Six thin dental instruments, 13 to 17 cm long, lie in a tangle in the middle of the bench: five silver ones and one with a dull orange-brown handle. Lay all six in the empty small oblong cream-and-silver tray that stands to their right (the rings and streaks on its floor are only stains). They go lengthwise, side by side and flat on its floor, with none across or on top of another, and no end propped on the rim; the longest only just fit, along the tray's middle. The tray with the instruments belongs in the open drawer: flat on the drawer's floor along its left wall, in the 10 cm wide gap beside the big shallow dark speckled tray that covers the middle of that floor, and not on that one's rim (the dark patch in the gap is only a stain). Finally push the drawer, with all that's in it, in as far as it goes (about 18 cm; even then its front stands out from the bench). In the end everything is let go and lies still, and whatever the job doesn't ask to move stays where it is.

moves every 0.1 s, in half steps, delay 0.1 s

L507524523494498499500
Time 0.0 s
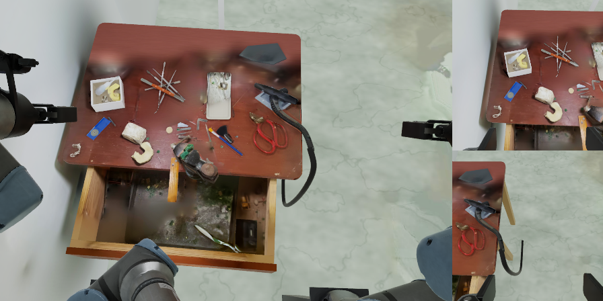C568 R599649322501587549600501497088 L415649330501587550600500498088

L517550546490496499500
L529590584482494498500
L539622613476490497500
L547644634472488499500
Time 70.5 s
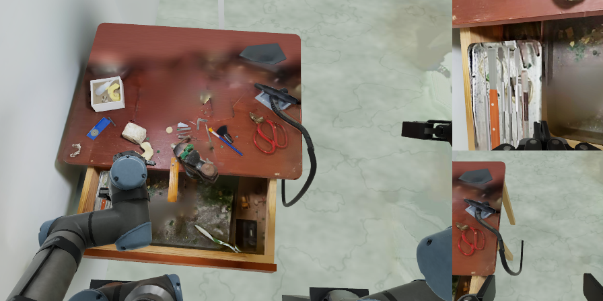C568 R599649322501587549600501497088 L425746307469595503595532494004

R458544479494500499460 L472532503
R424580463488502501460 L455568503
R395610450484502500490 L445598502
R374630439482502500460 L452628501
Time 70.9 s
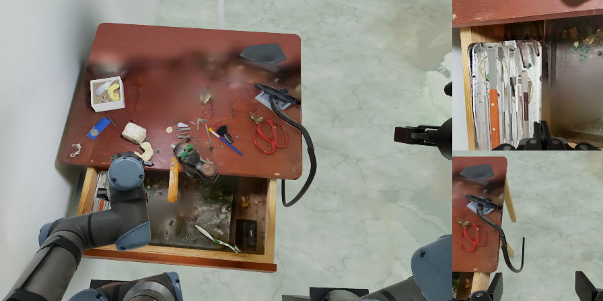C568 R594653320501588547600501496067 L422749308468595503595532494004

R363644434482502500460 L460648499
R357650429480502500460 L470652499
R355652429480502500460 L476650497
R355654427480502500462 L478638496
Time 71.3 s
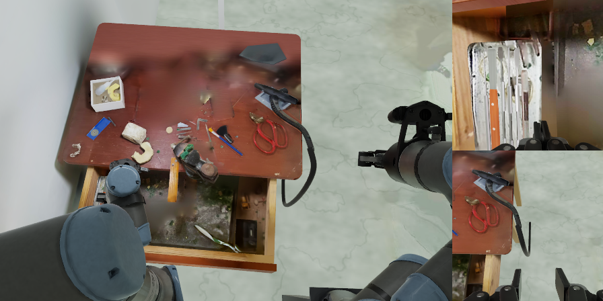C568 R578670312501592539600501495031 L417766308468595503595532494004

R355654427480502500477 L478626496
R356654425480502500490 L484610496
R356654423480502500493 L488596497
R358656417480502500500 L492582497
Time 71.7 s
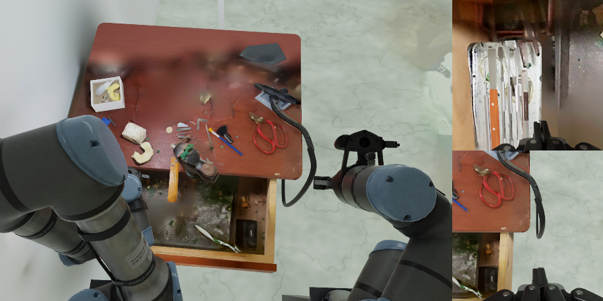C568 R560688304501595531600501494001 L414781308468595503595532494004

R361656414478502499500 L496570500
R366656404478502499500 L498556498
R371656397478502499500 L500546500
R378656387484502500500 L500532500
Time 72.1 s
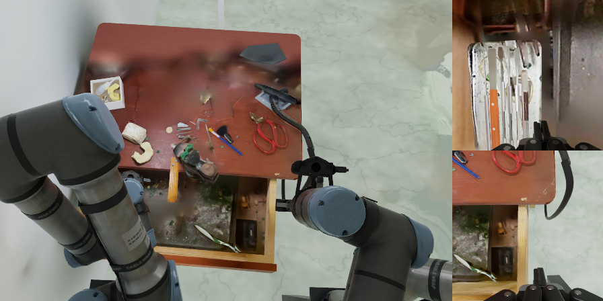C568 R543707294501597523600500494000 L413790308468595503595532494004

R385656382490502501500 L500520500
R394654373 L500512500
R400652368 L500506500
R409650359 L500504500
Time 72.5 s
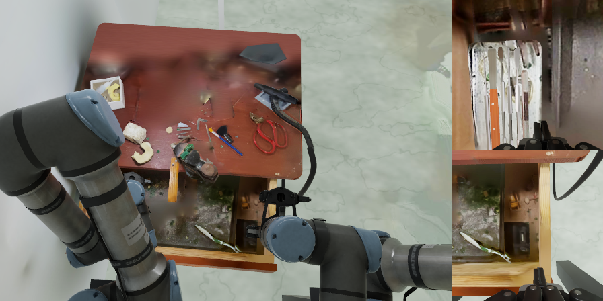C568 R529725281501598518600500493000 L413793308468595503595532494004

R416650354
R429634363
R442618377
R462584411
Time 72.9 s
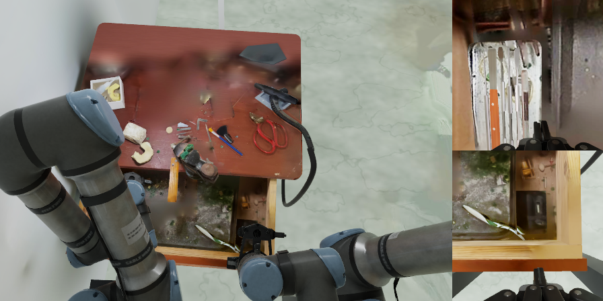C568 R518743264501598517600501493000 L413793308468595503595532494004

R476554443
R488530468
R496516483
R499508492
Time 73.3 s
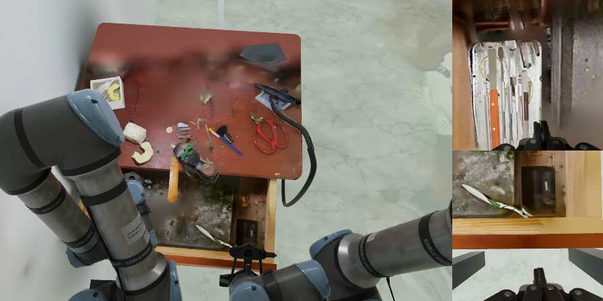C568 R514751255501598518600501493000 L413793308469595503595532494004

R500504496
hold
hold
hold
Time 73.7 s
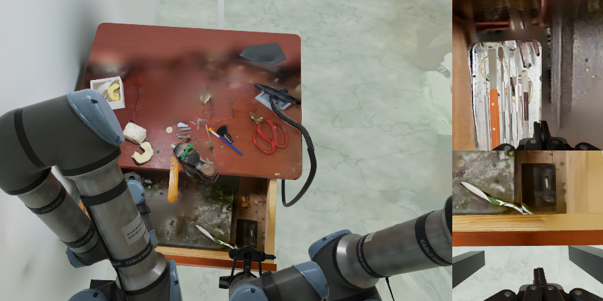C568 R514751255501598517600500493000 L413793308469595503595532494004

hold
L498498500
L496498500
L496498500
hold
L498498500500500500514
L498500500500500500506
L500500500500500500506
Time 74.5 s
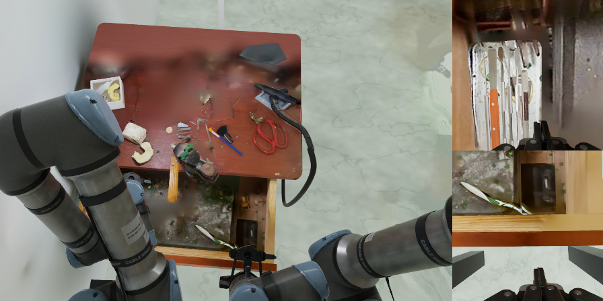C568 R514751255501598517600500493000 L413793308469595503595532494004

L500500500500500500506
hold
hold
hold
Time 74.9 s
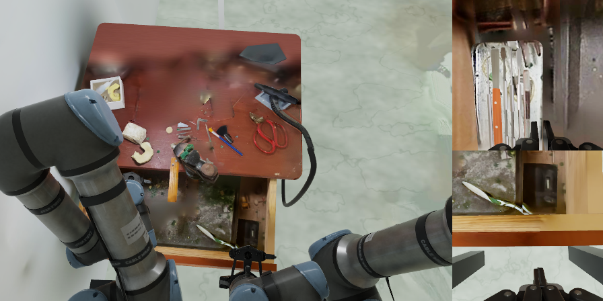C568 R514751255501598517600500493000 L413793308469595503595532494010

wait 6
L506482499
L510464499
L511432495499500494500
L509406491499500488500
L506364485499500476500
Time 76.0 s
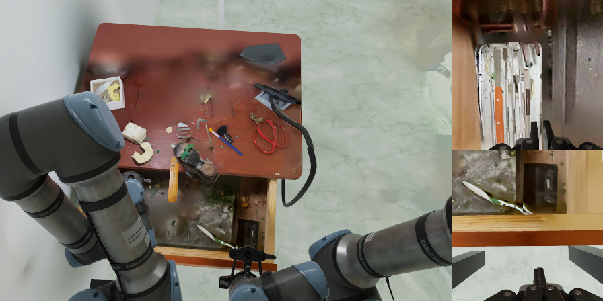C568 R514751255501598517600501493000 L414789308469595503595531494010

L502332480498500466500
L501308474497498459500
L499292470497498455500
L501304470497498457540
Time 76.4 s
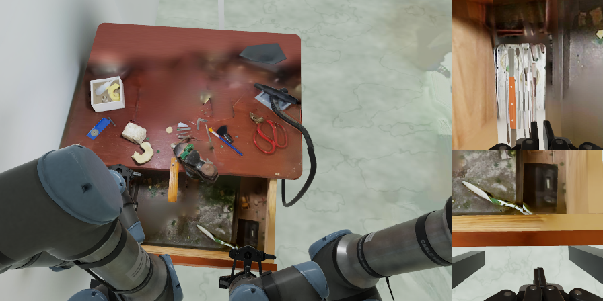C568 R514751255501598517600500493000 L414771307481598501598519494010

L501312474499498460540
L502354478499498470540
L502398482500500480540
L503440488501500488540
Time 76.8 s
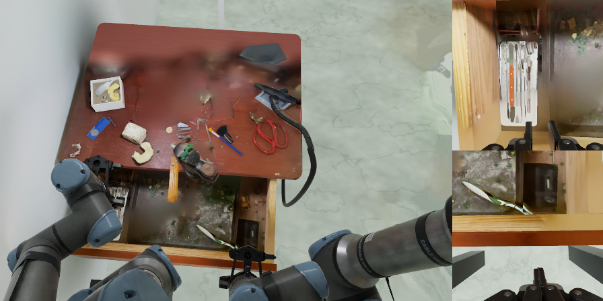C568 R514751255501598517600500493000 L414751304496600500600504494028

L501470494501500494540
L500484498500500498539
L498492500500500498539
L498496500500500500532
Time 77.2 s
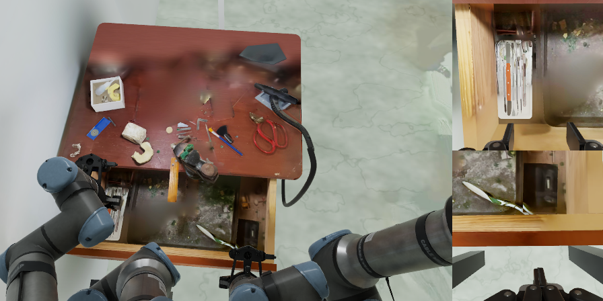C568 R514751255501598517600500493000 L414745303500600500600500494063

L498500500500500500519
L498502500500500500505
hold
hold
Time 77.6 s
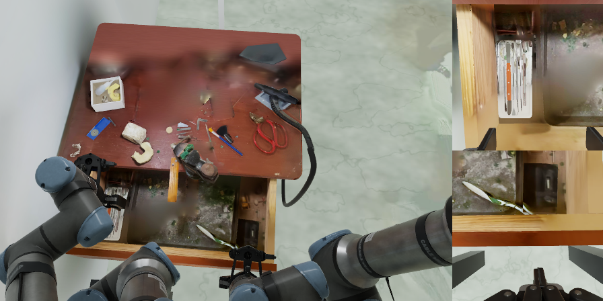C568 R514751255501598517600500493000 L414745303500600501600500494088

R500530502
R500560502
R499588506
R499608512
R501592526
